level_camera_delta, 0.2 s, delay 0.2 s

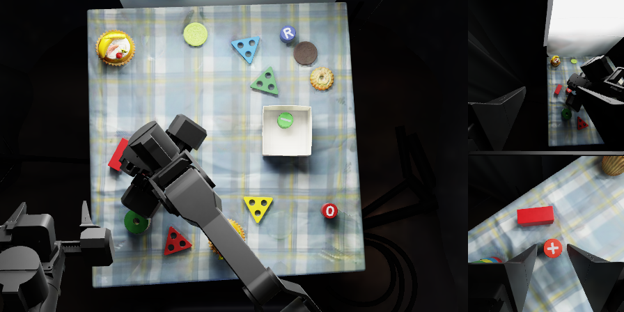R -148 1329 61, -36 90 23, 55 1 83, 49. L -268 1073 -25, -2 66 75, 100 0 2, 86. Camera 1353, 0 100 5, 100 0 0

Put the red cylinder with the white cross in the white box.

R498502500500500500466 L500500500500500500501
